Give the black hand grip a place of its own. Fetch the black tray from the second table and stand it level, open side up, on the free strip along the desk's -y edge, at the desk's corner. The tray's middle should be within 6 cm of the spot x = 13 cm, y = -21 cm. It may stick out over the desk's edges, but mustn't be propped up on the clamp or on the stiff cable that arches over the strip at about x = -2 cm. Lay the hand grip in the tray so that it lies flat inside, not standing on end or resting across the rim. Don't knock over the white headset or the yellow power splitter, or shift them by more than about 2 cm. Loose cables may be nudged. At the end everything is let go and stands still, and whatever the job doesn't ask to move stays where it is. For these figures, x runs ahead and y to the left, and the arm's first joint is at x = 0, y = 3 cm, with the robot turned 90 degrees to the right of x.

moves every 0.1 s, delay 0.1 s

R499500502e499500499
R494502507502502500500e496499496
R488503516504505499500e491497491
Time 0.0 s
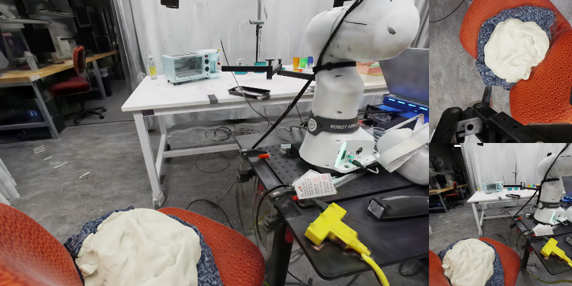C529 R484498344485599503512505401088e606431387

R479506528507509499500e484495485
R471507539510512498500e475493479
R464508549512515497500e466491476
R459509558514517496500e456490475
R456511568515520495500e448491477
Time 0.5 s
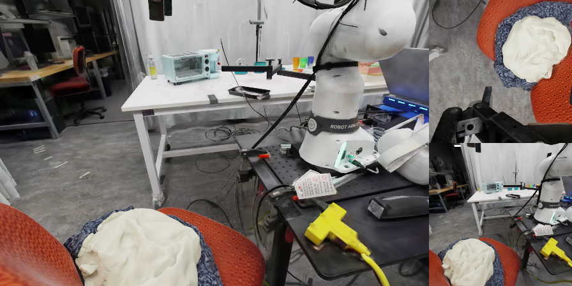C529 R477501356487598513501513401088e601430382

R456512578516522493500e440492482
R457514587515523492500e434493489
R459515595514524492500e429496498
R463516603513525492500e427499509
R468517611512526492500e427502521
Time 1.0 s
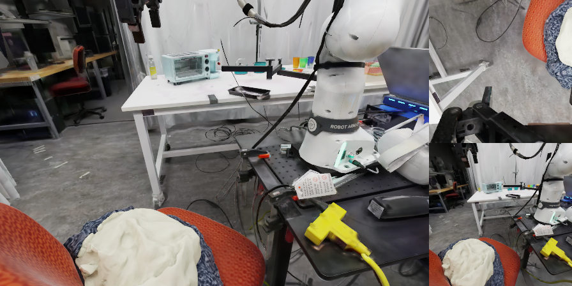C529 R463507389499594533476532408088e582428377

R475517618511527492500e429506534
R482518623509528493500e433510546
R490518628508529495500e440514556
R500518633506530496500e450518564
R512517637506530497500e461521572
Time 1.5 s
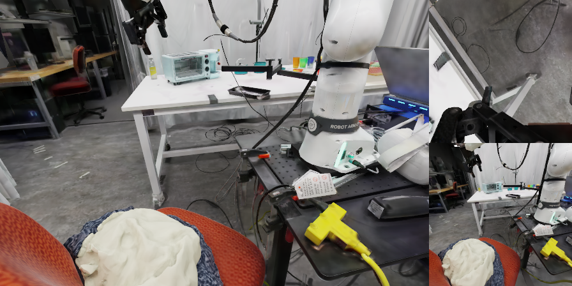C529 R457515434519589542452546425088e561429389

R511510604504524499500e474517560
R521510614503526501500e484520569
R531511619502527502500e493524574
R543511624502529504500e503527577
R554512624502530505500e513529577
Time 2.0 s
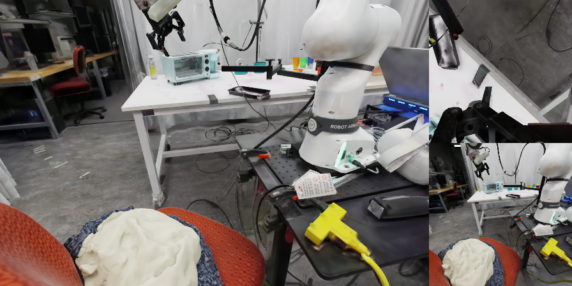C529 R466520478533586540432551447088e554435409

R563511618502530506500e522531574
R569509609502530507500e529531567
R572507598502528507500e533531559
R573505586502527507500e536529551
R571503573502525507500e536527542
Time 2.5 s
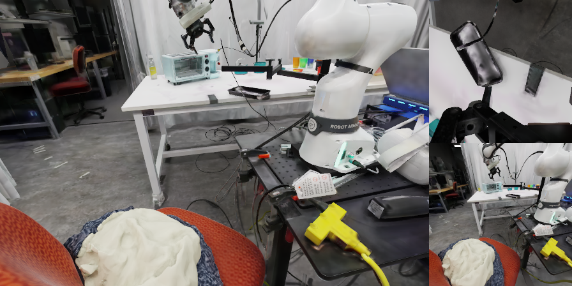C529 R494525522540587530415547477088e563444433

R565502560502522507500e534524534
R556501547502519506500e529520526
R543500534502515504500e523516519
R528498521501510502500e514512513
R513497510501506501500e506508508
